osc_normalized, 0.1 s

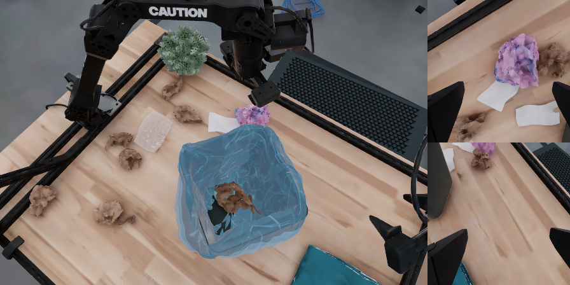R 153 -271 193, 30 60 -74, 89 -45 0, 79. L 260 104 154, 13 -7 -99, -48 -88 0, 80. Camera -110 -60 710, 33 25 -91, 57 -82 -1

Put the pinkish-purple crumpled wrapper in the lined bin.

[0.000, 0.000, 0.000, 0.000, 0.000, 0.000, -0.99, -0.022, 0.002, -0.035, 0.007, -0.004, -0.131, -1.00]
